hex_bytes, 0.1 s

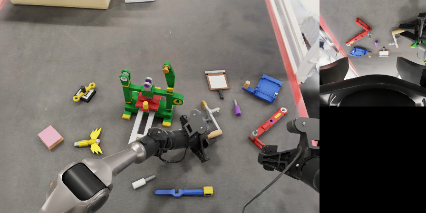R 292 565 254, 1 79 61, -100 -2 4, 85. L 162 772 402, 79 51 35, -37 -5 93, 37. Camera 795, 0 83 56, 100 0 0

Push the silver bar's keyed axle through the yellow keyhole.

800800800800800800001800800800800800800932
